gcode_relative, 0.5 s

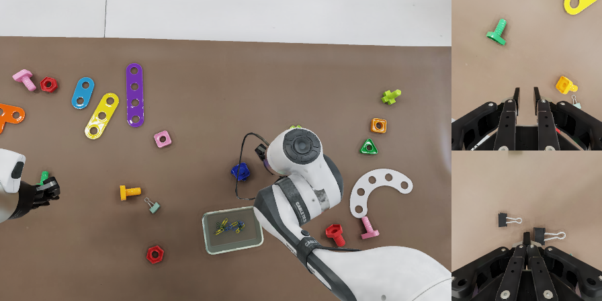R 541 -139 17, 0 0 -100, -70 -71 0, 0. L 442 405 187, 0 0 -100, 52 -85 0, 22. Camera 451 16 883, 15 -3 -99, 1 -100 3

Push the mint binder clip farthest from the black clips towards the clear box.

T1 G91 G1 X-23.1 Y57.9 Z81.7 A0.2 B0.0 C10.6 S0.0
T2 G91 G1 X0.0 Y0.0 Z0.0 A0.0 B0.0 C0.0 S22.2
